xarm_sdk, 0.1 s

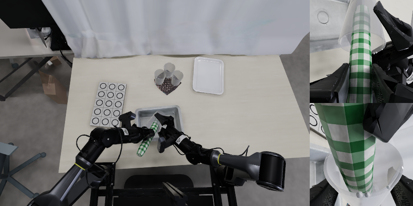R 224 35 207, 68 67 -28, 44 -7 89, 63. L 158 72 244, 18 -67 -72, 3 -73 69, 32. Camera 11 59 981, 36 -2 -93, 0 -100 2
right.set_servo_cartesian([223.6, 35.0, 207.1, 107.7, -20.2, 128.1])
right.set_gripper_position(535)
left.set_servo_cartesian([157.5, 72.3, 244.4, 136.2, -6.6, 8.6])
left.set_gripper_position(269)

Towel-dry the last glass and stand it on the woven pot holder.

right.set_servo_cartesian([224.1, 31.8, 206.5, 104.3, -22.0, 127.4])
right.set_gripper_position(182)
left.set_servo_cartesian([162.9, 72.5, 244.9, 126.4, -0.6, 15.6])
left.set_gripper_position(0)
